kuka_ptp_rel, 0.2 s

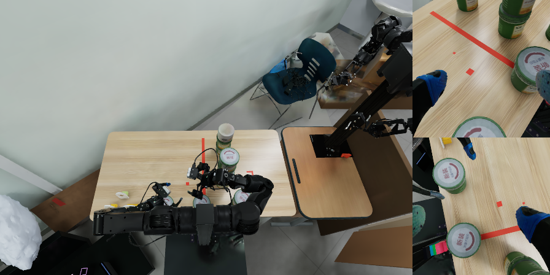R joints 53 32 -59 129 65 -5 -72, 204 56 308, 17 66 -73, 97 -23 2, 93. L joints -5 -92 71 118 -45 3 -29, 189 144 208, 59 -67 -45, -76 -65 -3, 94. Camera -153 18 1322, 51 -3 -86, -3 -100 2

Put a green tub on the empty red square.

R: PTP_REL {A1 -3.27, A2 -2.58, A3 -5.97, A4 -2.60, A5 -6.07, A6 1.34, A7 3.12}
R: GRIP(94.6)
L: PTP_REL {A1 4.54, A2 2.78, A3 5.03, A4 -6.88, A5 -0.38, A6 5.54, A7 -11.38}
L: GRIP(94.6)
